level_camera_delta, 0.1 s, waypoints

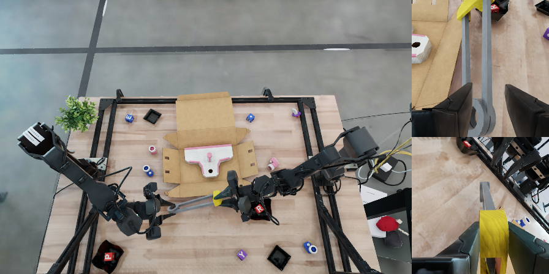R 42 915 190, -93 33 -15, -34 -65 68, 21. L -121 918 158, 82 56 13, 16 -1 -99, 29. Camera 1041, 0 90 43, 100 0 0

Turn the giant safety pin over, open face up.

R501502497452515492487 L500501501501500499501
